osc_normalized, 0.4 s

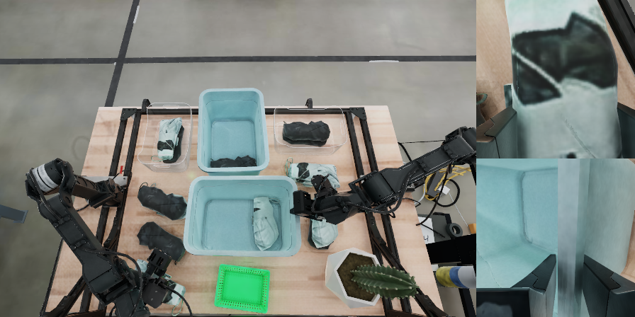R -88 -149 174, 3 68 -73, -2 -73 -68, 16. L -283 259 66, -11 -23 -97, -88 47 -1, 56. Camera -260 7 934, 41 1 -91, 0 -100 -1

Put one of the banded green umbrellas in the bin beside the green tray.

[0.000, 0.000, 0.000, 0.000, 0.000, 0.000, 1.00, 0.039, -0.042, 0.141, 0.005, 0.001, -0.058, 0.62]
